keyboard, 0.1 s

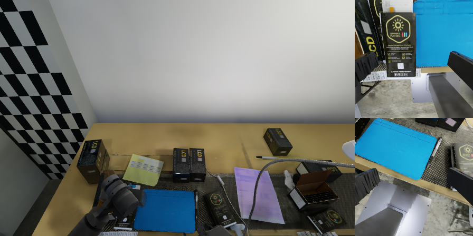R 85 809 216, -22 79 58, 93 0 37, 96. L -203 807 320, 1 98 18, 100 0 -7, 96. Base. Camera 953, 1 66 75, 100 -1 0

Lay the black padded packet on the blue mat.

L> a2 f3 w4 k1
